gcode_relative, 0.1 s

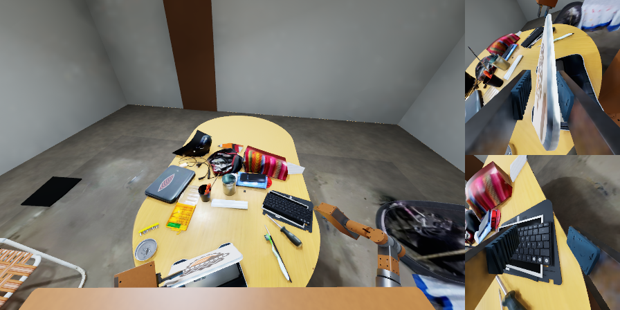R 501 -465 84, 72 10 -69, -42 -73 -54, 58. L 195 160 205, 51 -68 -53, -85 -31 -42, 27. Base. Camera 55 -1 820, 78 -1 -63, 0 -100 1

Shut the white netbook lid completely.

T1 G91 G1 X0.0 Y0.0 Z0.0 A0.0 B0.0 C0.0 S58.0
T2 G91 G1 X-4.3 Y-2.1 Z-3.3 A0.4 B-1.2 C-0.3 S35.1
